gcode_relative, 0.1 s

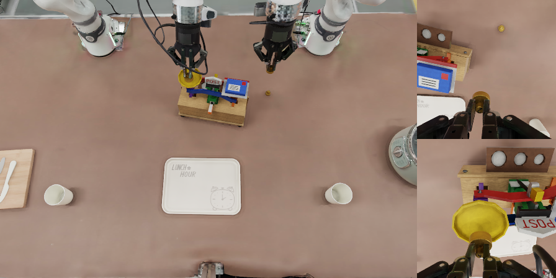R 346 -69 284, 47 -7 -88, 14 99 0, 12. L 348 206 326, 25 2 -97, -8 100 0, 11. Camera 852 20 1050, -33 -2 -94, -1 100 -2

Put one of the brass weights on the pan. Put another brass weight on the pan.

T1 G91 G1 X0.1 Y-0.1 Z-3.0 A0.0 B0.0 C0.0 S0.0
T2 G91 G1 X0.0 Y0.0 Z0.0 A0.0 B0.0 C0.0 S0.2
